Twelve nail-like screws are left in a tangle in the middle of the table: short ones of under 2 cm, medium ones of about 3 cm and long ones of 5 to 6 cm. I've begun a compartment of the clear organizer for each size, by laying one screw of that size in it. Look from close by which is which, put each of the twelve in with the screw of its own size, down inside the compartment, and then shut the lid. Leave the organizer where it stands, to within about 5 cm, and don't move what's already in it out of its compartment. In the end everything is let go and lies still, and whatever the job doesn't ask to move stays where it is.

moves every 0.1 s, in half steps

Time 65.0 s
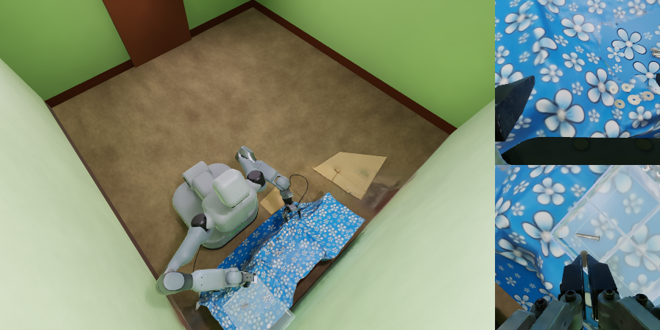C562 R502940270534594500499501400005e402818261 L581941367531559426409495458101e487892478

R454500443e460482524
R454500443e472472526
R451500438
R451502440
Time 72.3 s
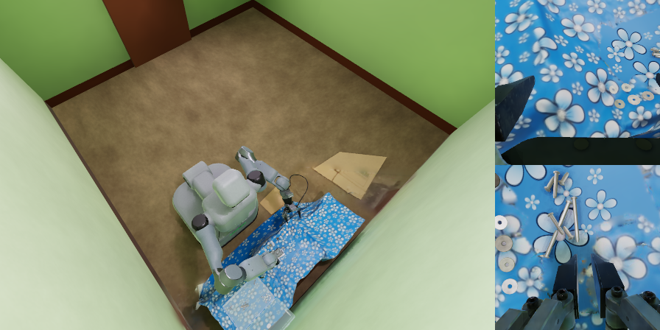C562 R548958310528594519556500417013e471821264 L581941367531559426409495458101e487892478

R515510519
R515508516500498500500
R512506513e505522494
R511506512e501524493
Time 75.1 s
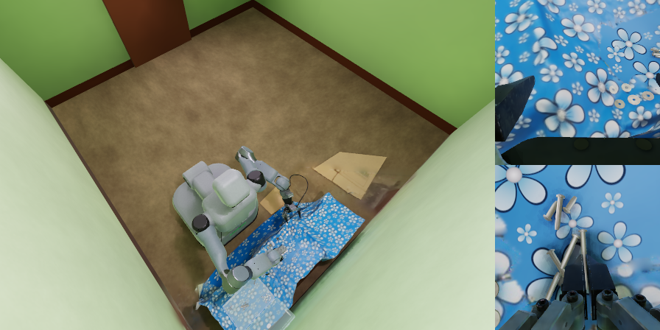C562 R555969316528594520558500419004e479835264 L581941367531559426409495458101e487892478

R497478497
R497454495
R498438493
R494432486
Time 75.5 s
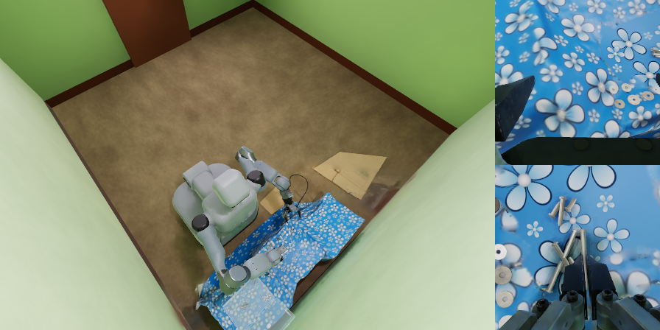C562 R554961315527594520558501419004e476830264 L581941367531559426409495458101e487892478

R488434481
R492460488
R500484497
R500496503
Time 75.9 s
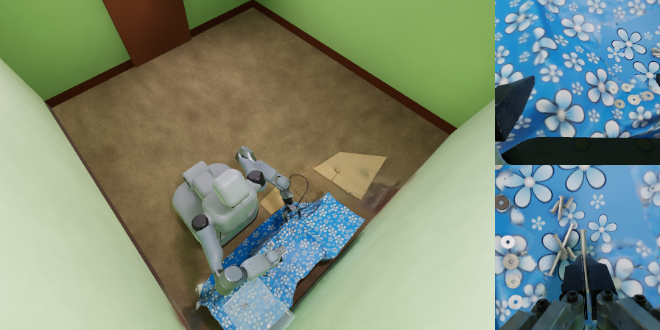C562 R552954313528594520558500419004e471825263 L581941367531559426409495458101e487892478

hold
hold
hold
hold
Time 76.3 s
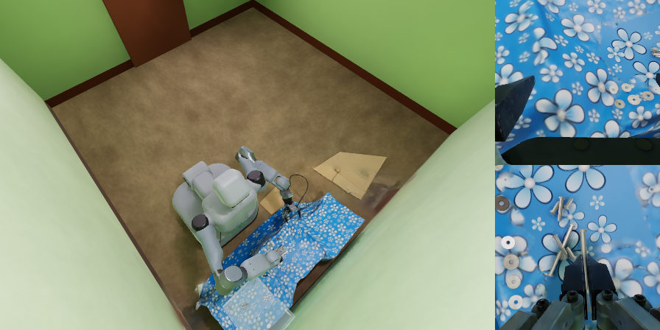C562 R552954313528594520558500419004e470824263 L581941367531559426409495458101e487892478

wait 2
R482490478500504500500
R466482457500506500500
R457480443499508501500
R457478446500508500500e453456498
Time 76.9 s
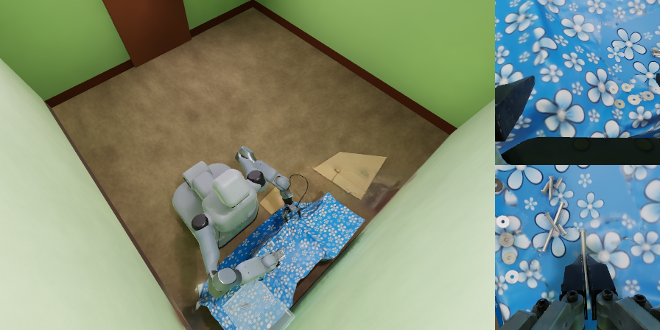C562 R546950305528594520555501416004e463820260 L581941367531559426409495458101e487892478

R456478447500508500500e455452503
R454478443497510500500
R456478444499510501500
R456478447500508500500
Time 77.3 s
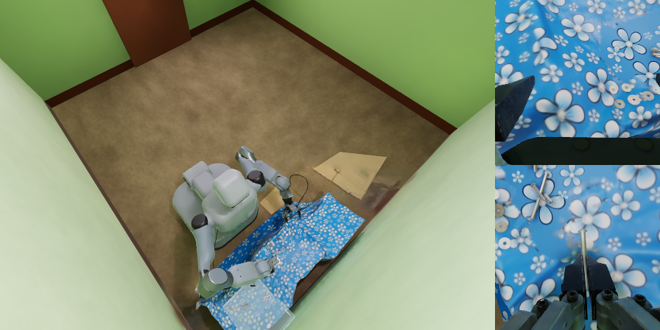C562 R537945294529594517549501413004e452813260 L581941367531559426409495458101e487892478

R457480443499508499500e454462507
R456482444500508500500e458462511
R453484442499508501500
R454486440497510500500
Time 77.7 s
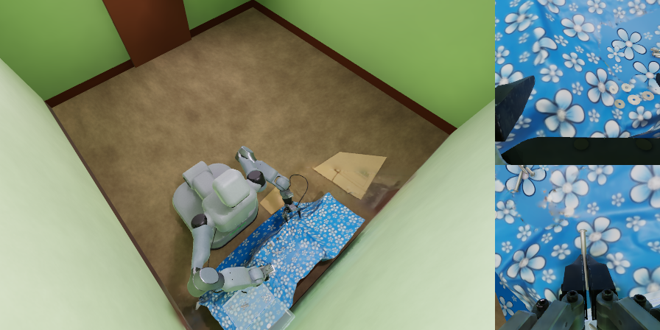C562 R528942283530594515544500410004e442807261 L581941367531559426409495458101e487892478

R456488444500510500500
R456490444500508500500
R457492440500508500500e456486507
R457494440500510500500e458486508
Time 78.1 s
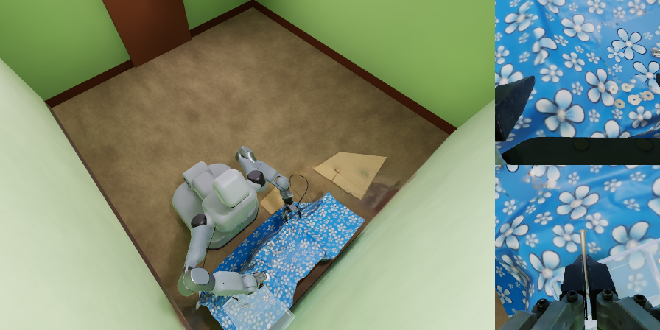C562 R519940272531594514539501408004e431805262 L581941367531559426409495458101e487892478

R455496436497510500500
R454498437499510499500
R455498439499510499500
R455500439500510500500
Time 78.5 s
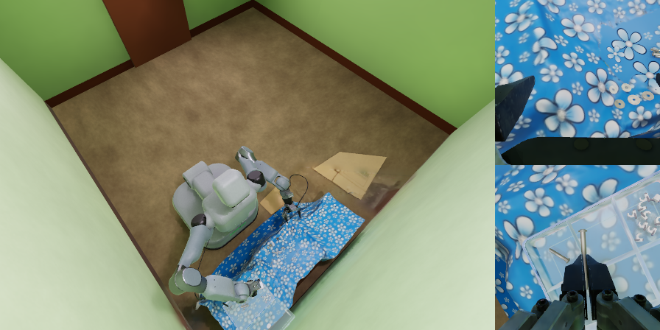C562 R510939261532594512533501406004e422805262 L581941367531559426409495458101e487892478

R456500442500508500500
R454500437499510499500
R454500437499510499500
R454502437499510501500
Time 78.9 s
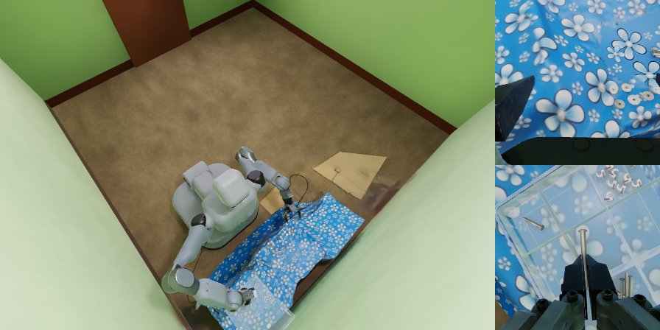C562 R501939250533594510527501404004e414806263 L581941367531559426409495458101e487892478

R455502439499510501500
R455502439499508499500e460518502
R471502461e470516500
R481516470500506500500
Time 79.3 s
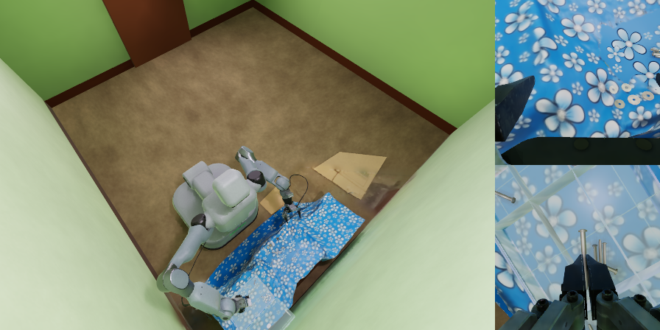C562 R494940240533594508523500403004e408808264 L581941367531559426409495458101e487892478

R481526473
R476532473500504500500
R484530485
R493530493
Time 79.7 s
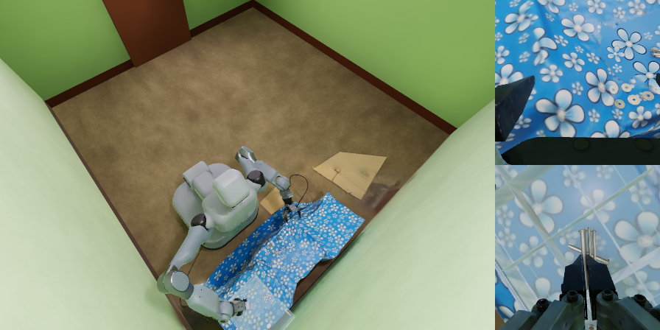C562 R491945237534594508521501402004e408811262 L581941367531559426409495458101e487892478

R497526497
R499520499
R499516499
R499516499
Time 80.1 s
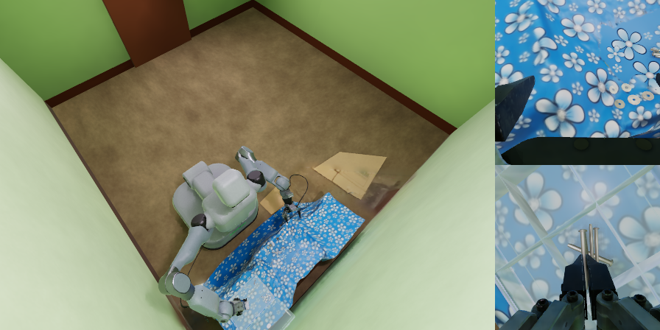C562 R491948237534594508520501402004e410813261 L581941367531559426409495458101e487892478

R500516497
R500516497
R500512497
R499508499
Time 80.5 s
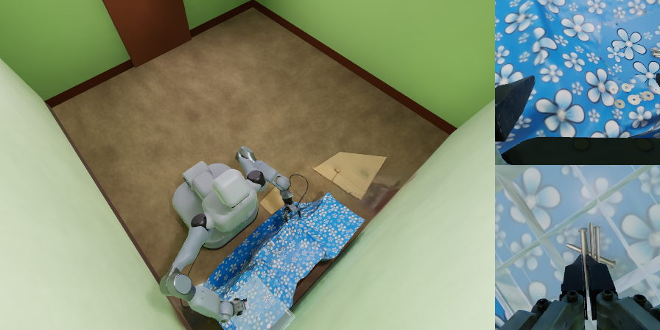C562 R491951237534594508520501402004e410814260 L581941367531559426409495458101e487892478

R500504497
hold
hold
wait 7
R500500500500500500509
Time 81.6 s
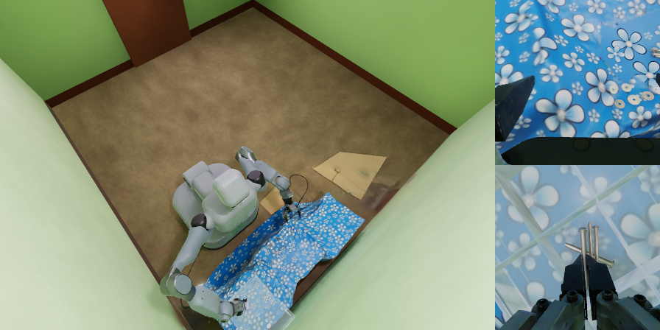C562 R491951236533594507521500402005e411814260 L581941367531559426409495458101e487892478

R500500500500500500509
R500500500500500500506
hold
hold
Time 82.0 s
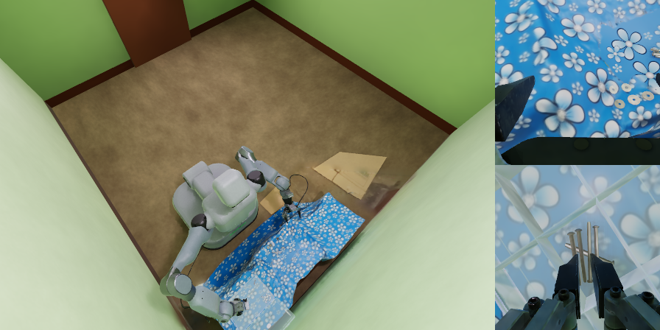C562 R491951236533594507521500402012e411814260 L581941367531559426409495458101e487892478

hold
hold
R500472500
R500444500
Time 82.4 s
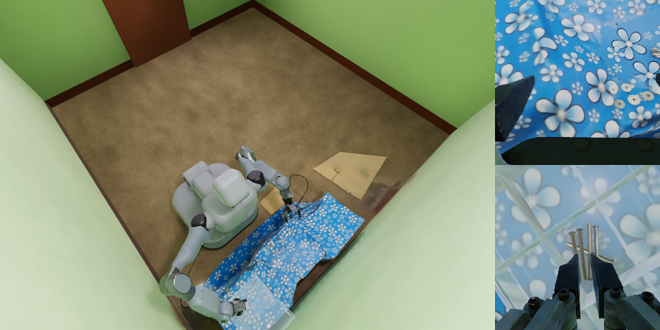C562 R491948236533594508521501402012e410813261 L581941367531559426409495458101e487892478

R515442516
R525456535500498500500
R534474555
R542486559500494500500
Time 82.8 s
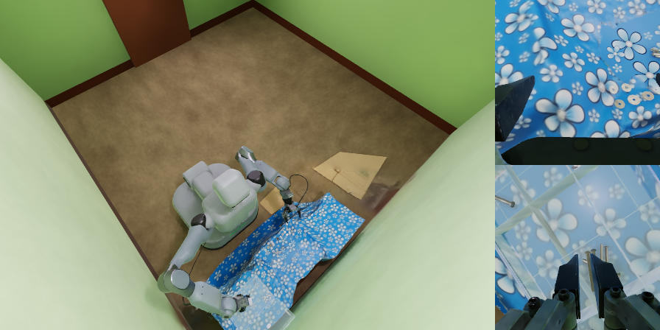C562 R496940243533594507522500402012e410808263 L581941367531559426409495458101e487892478

R540496563500494500500
R540500563501496501500e522500493
R539502564503494500500
R540502563501494499500
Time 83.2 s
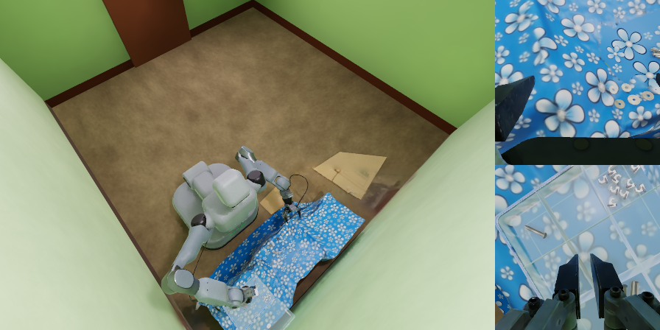C562 R505940254533594508525500403012e415807262 L581941367531559426409495458101e487892478

R538502563501496501500
R536502565501494501500
R539502562501494501500
R536502562e554484503
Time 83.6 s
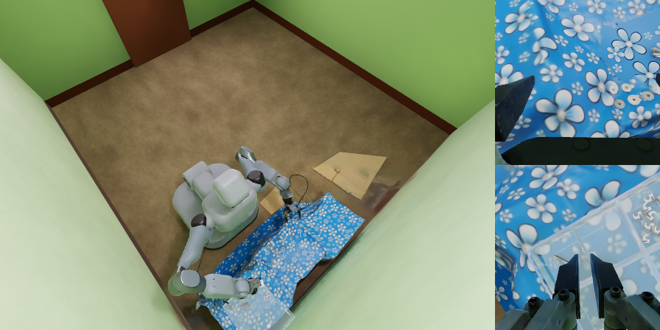C562 R512940264533594509527500404012e421807261 L581941367531559426409495458101e487892478

R539502562500494500500e558482504
R536506562500494500500
R536508562503494500500
R535510560501494501500
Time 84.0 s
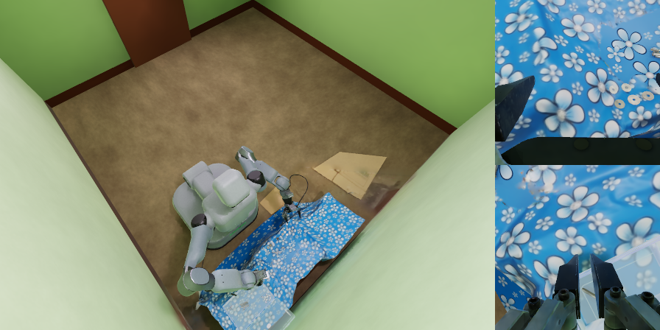C562 R522941277533594510531500405012e434805262 L581941367531559426409495458101e487892478

R536512559e563498505
R536514562501496501500e566498508
R536518559501494501500
R536520556500494500500
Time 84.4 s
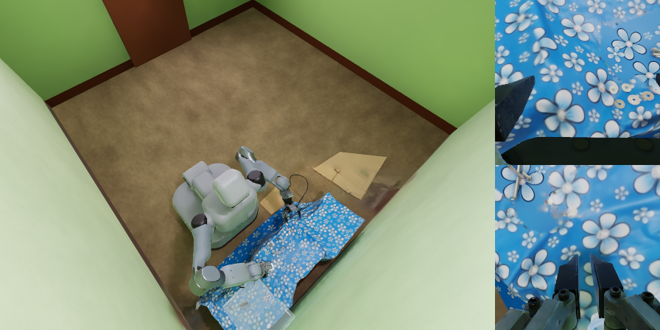C562 R529944289532594511534500406012e447806262 L581941367531559426409495458101e487892478

R537522555
R536522556503496500500
R536524556503494500500
R537526552
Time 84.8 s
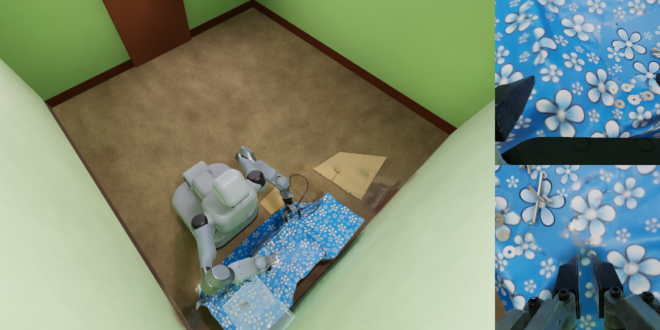C562 R537949300532594513536500407012e458810263 L581941367531559426409495458101e487892478

R537526555501496501500
R537526555500494500500
R537526552
R534526555501496501500e541548499
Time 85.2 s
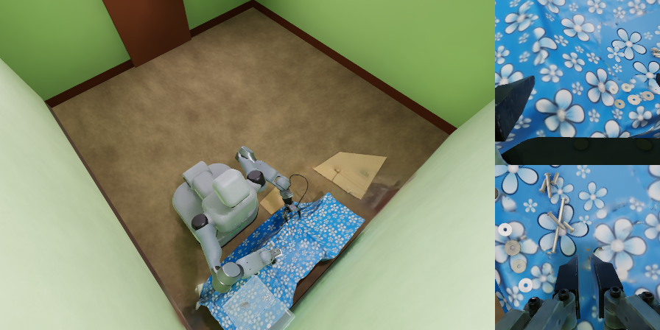C562 R545954310531594513539500408012e470816266 L581941367531559426409495458101e487892478

R534522549e532552494
R529520542
R523516534500498500500
R511510518
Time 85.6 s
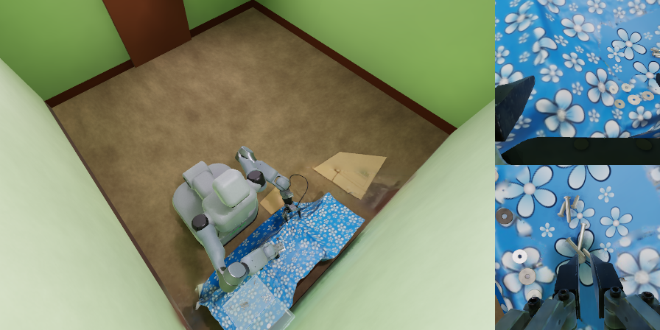C562 R550958318531594514541500409012e476824266 L581941367531559426409495458101e487892478

R509506514e502526491
R509508514e501530490
R511508518503498500500
R509506514
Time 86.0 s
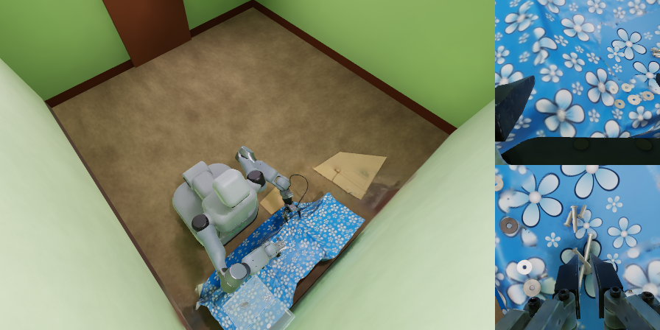C562 R552959321531594514542500409012e477828265 L581941367531559426409495458101e487892478

R506506511
R505506510
R505506510e503518497
R505506510e501520496
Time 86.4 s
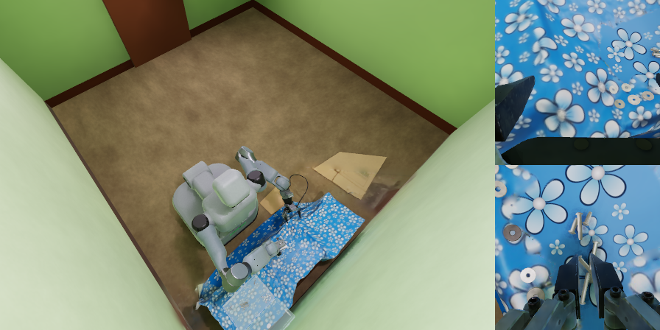C562 R554960323531594515542500409012e479830266 L581941367531559426409495458101e487892478

R503504508
hold
hold
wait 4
R513520506
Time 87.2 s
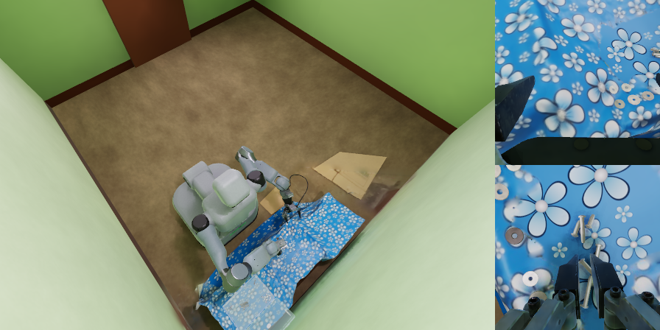C562 R555961324531594515542500409012e480832266 L581941367531559426409495458101e487892478

R528540511
R520542507
R506534500e503540494
R499524499e495534490
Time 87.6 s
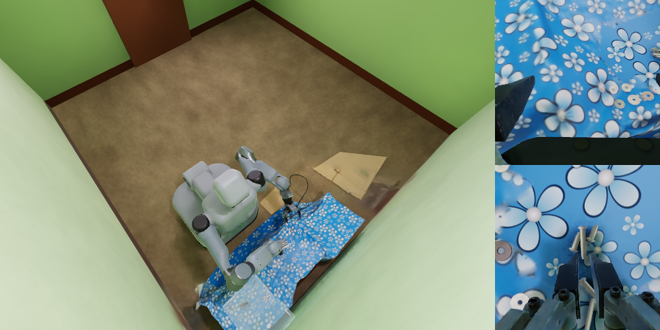C562 R557968325531594515542500409012e483839267 L581941367531559426409495458101e487892478

R500516500
R501506499500500500494
R500504497500500500494
hold
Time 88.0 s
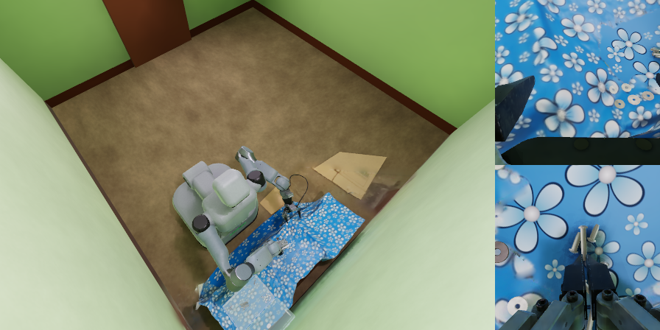C562 R558969325531594515542500409004e483840266 L581941367531559426409495458101e487892478

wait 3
R499490499
R499478499
R498454496
R498436493
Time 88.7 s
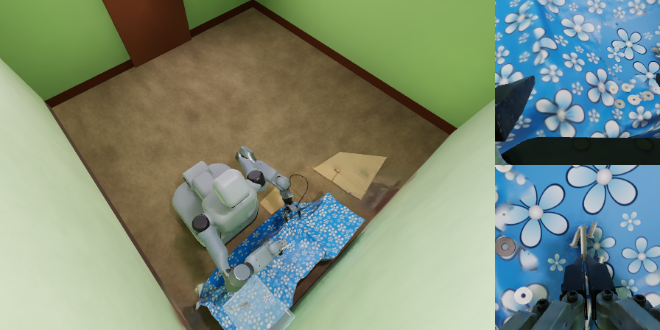C562 R557964324530594515542501409003e481837266 L581941367531559426409495458101e487892478

R494432486
R489434482
R494460489
R500482497
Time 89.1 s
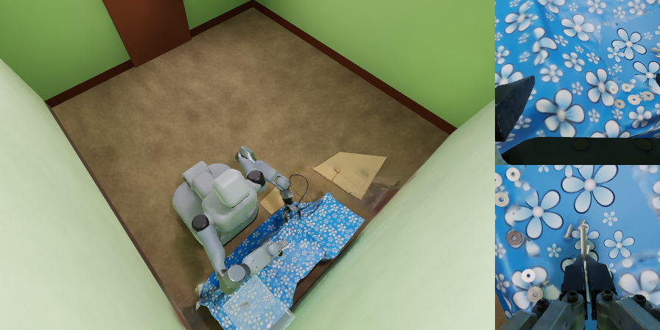C562 R555955322531594515542500409003e476830264 L581941367531559426409495458101e487892478

R499496501
R500496500
R501496501
R501496501
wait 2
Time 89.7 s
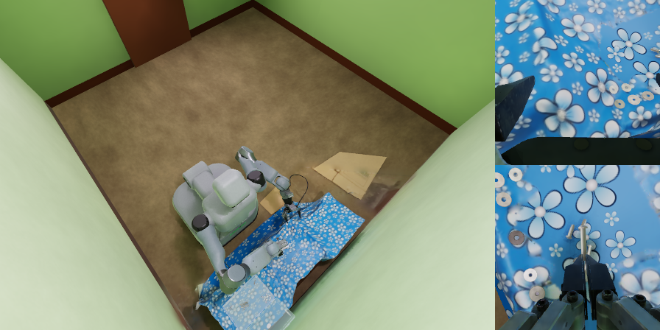C562 R555954322531594515542501409003e475829264 L581941367531559426409495458101e487892478

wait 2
R482492478
R465484458
R456484444
R453484450e456450495
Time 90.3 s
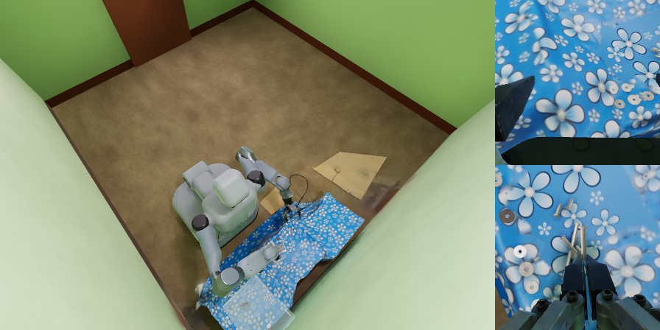C562 R549951314531594515542501409003e467825261 L581941367531559426409495458101e487892478

R453484450e459444501
R454484443
R454484443
R455484449e455456503
